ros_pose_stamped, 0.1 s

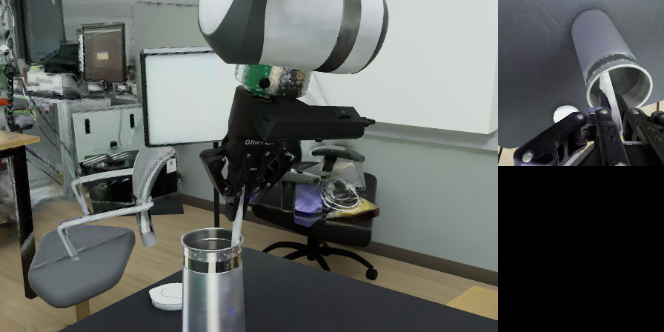R 543 -198 275, 29 0 -96, 34 93 11, 12. Camera 96 343 513, 60 -76 -25, -79 -62 0
pose: {position: {x: 0.5427, y: -0.1975, z: 0.2747}, orientation: {x: 0.179, y: 0.973, z: 0.029, w: 0.146}}
gripper: {position: 0.0119}

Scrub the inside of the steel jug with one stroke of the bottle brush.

gripper: {position: 0.0000}
